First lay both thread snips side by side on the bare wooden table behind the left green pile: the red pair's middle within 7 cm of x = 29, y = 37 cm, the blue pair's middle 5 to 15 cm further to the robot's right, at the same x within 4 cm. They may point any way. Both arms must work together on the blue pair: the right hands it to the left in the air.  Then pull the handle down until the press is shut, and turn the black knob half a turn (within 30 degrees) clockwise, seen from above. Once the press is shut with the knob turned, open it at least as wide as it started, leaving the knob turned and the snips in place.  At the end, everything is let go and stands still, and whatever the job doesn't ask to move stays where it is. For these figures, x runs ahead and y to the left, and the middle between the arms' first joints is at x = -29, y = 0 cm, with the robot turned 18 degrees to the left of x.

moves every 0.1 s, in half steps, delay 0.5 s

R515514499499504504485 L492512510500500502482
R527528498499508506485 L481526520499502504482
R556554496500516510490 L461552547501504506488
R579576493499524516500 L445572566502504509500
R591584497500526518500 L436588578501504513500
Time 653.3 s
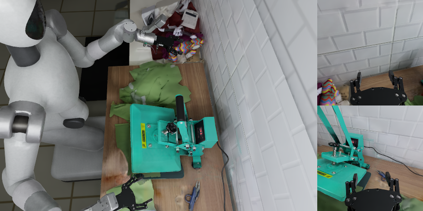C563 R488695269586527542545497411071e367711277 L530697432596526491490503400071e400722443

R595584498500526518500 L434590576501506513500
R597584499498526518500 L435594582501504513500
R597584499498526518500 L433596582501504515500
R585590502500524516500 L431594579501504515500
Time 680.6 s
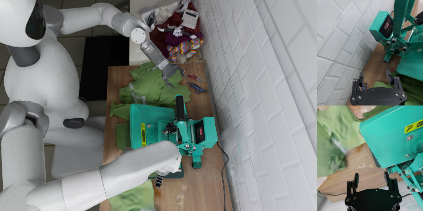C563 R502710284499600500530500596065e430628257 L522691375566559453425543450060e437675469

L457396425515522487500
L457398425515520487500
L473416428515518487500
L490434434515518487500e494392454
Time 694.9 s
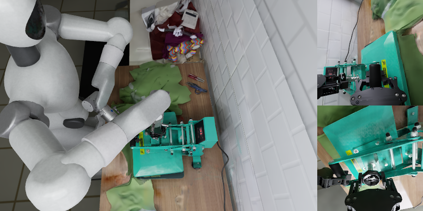C563 R496718328499600499593500464047e446625274 L475732322568546444442581496029e454676429

R504494499500544500500
R504494499498526498500
R504494501498514498500
R502494500500506500500e498500498
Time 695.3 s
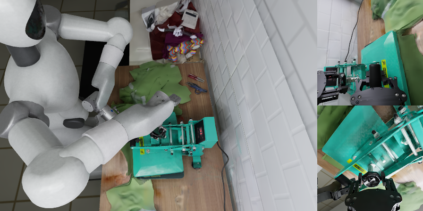C563 R496719328499600500576501435047e446620277 L475732322568546444442581496029e454676429

R504494501e500508492
R504496501
R504498501
R504498501
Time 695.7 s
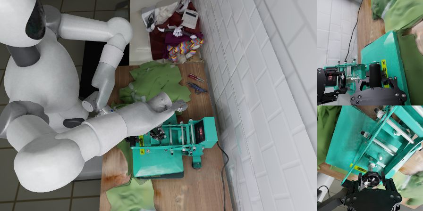C563 R496719328499600499559500419047e445615282 L475732322568546444442581496029e454676429

R504498501
R504498501
hold
hold
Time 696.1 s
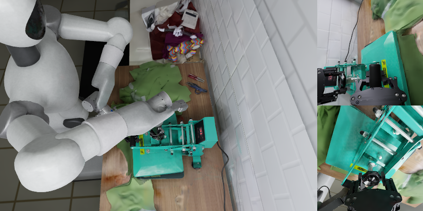C563 R496718328499600499559500419047e445615282 L475732322568546444442581496029e454676429

R502498500500502498518
R502498500500502498518
R498500502502500500512
R495502503
R495502503
R495502503
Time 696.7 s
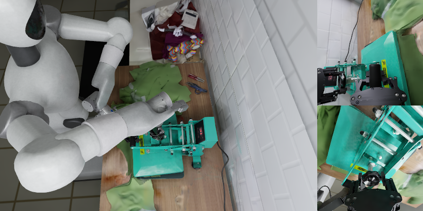C563 R497718328500600499559499419053e445615281 L475732322568546444442581496029e454676429

R496502501
hold
hold
R500484500
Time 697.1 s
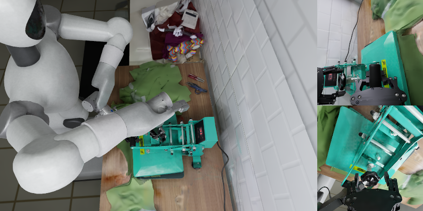C563 R497718328500600500558500419065e445615281 L475732322568546444442581496029e454676429

R500466500
R504444482500498498500
R507432467
R513456429506496493500
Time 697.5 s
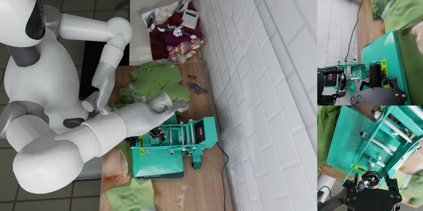C563 R497718328500600500558500419065e444614281 L475732322568546444442581496029e454676429

R517484395504492491500
R507500383507494495500 L502494502
R506498387510494494500 L501486504502498502500
R508500387510494494500 L500462502
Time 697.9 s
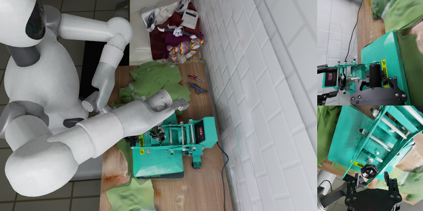C563 R496709325499600500560501420065e440613277 L475732322568546444442581496029e454676429

R510500388510494494500e448560431 L497440497500500502500
R509500395510496494500 L501418496499500504500
R508502406510496494500 L505402497
R507500424505496495500 L515392495496500501500e512426509
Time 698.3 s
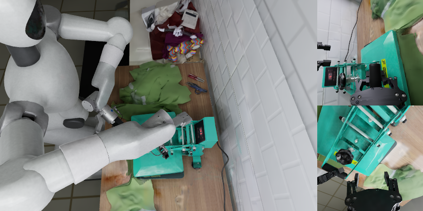C563 R499707301505600503566499425065e430617264 L475732323568548445441581497029e454675430

R505500438505498497500 L521390496e512410511
R505500460 L534384495495500497500
R504500474502500498500 L542386497494500499500
R501500488e494528489 L551386499494498499500
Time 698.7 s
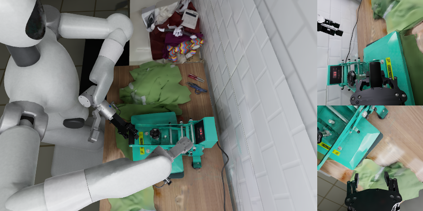C563 R501708279509599508571499429065e422626253 L474719323566552446438578498029e456668431

R499502496e494532489 L561388501495498497500e486390517
R497506503 L571392501495498497500e478386518
R496504501 L581392503497496493500
L587400507497494495500
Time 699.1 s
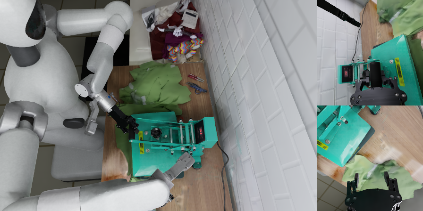C563 R502708270510599510572500431065e418631250 L477701323563555445433575499029e456652434

L592404508495494497500
Re499516496 L598412509495494497500
Re499518494 L602420510497494497500
R498506502 L604432513
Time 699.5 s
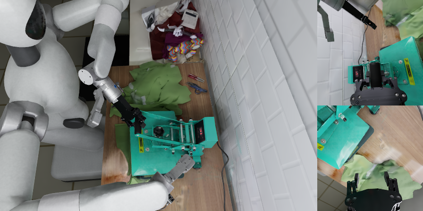C563 R502708270510599510572500431065e418634248 L486684323560558444430572500029e453634437

L606438513498496498500
L599450514
L597456513498494498500
L581468512
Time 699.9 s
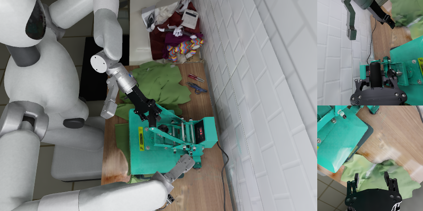C563 R502708270510599511572500430065e418635248 L502669323558558443428569498029e450624438

L569474511501496496500
L547482510
L535486510499496494500e507512495
L525488509499496494500e506512501
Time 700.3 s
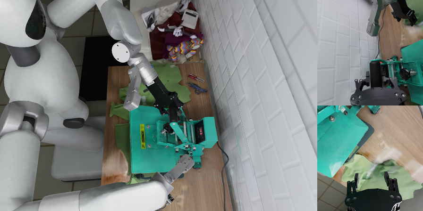C563 R502708270510599510572500431065e418636248 L519660324557559443427568497029e448620434

L517490508
L513492507
L513492507
L513492507
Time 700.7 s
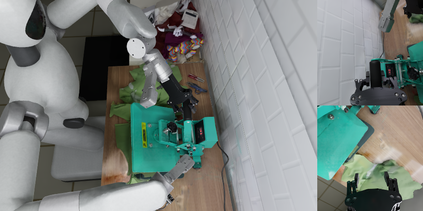C563 R502708270510599510572500430065e418636248 L527658324558559444427569498029e449620430

L513492507
L513492507
L513492507
L513492507498498498530
L513492507498498498530
L507496504500498498519
L498500498
L497500495
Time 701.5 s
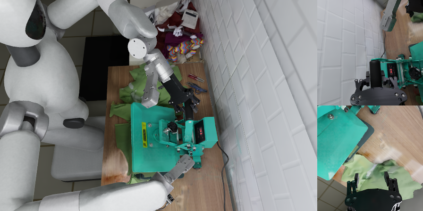C563 R502708270510599510572500430065e418637248 L528658325558559444427569497029e449621430

hold
hold
L492492507
L484484515
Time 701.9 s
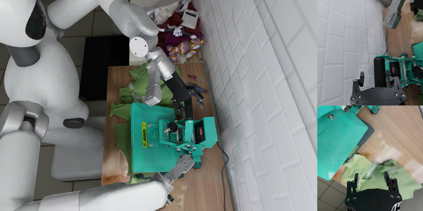C563 R502708270510599510572500430065e418637248 L530656326560558445428570496058e449621430

L467468530
L454456541
L456454542
L461460537
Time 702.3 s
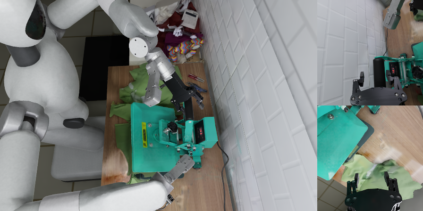C563 R502708270510599510572500430065e418637248 L529656326560558445428570496058e449620432

L473474523
L482484515e494502519
L489496506e500506510
L496502501
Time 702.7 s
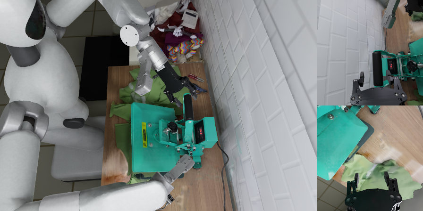C563 R502708270510599510572500430065e418637248 L522649333560558445428570496058e446617438

L496504499
L496504499
L498504500
L498504500
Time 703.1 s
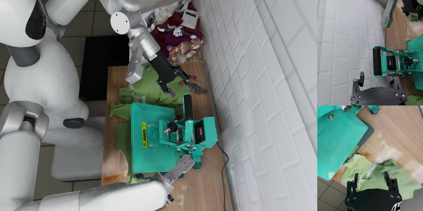C563 R502708270510599510572500430065e418637248 L518644337560558445429570496058e443615443

L498504500
hold
hold
hold
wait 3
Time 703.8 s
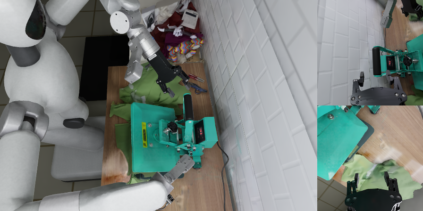C563 R502708270510599510572500430065e418637248 L518645337560558445429570496058e443615444

hold
hold
hold
hold
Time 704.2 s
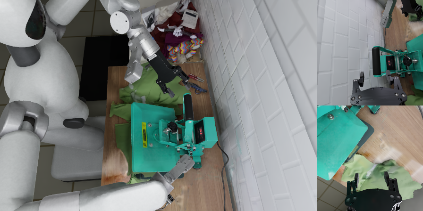C563 R502708270510599510572500430065e418637248 L518645337560558445428570496058e443615444

hold
hold
hold
hold
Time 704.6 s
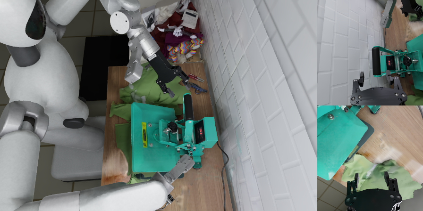C563 R502708270510599510572500430065e418637248 L518645337560558445428570496058e443615444

done
